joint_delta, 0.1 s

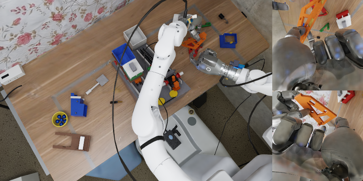R joints -102 -64 13 -144 -111 0 20, 455 -229 214, 80 -43 -41, -58 -73 -37, 34, tips -63 -139 237, -59 -182 237, -29 -143 139, -8 -143 134, 11 -149 126. L joints -12 3 66 -66 13 -2 -48, 507 -254 265, -34 -11 -93, 75 -63 -20, 3, tips -57 160 215, -58 173 217, -33 153 124, -12 156 120, 8 161 112. Camera 275 271 1205, 20 -14 -97, -58 -81 0

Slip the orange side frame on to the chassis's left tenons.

R492503511502500501492502t500500500i500500500 L494500499513499479499497t500500500i500500500m500500500
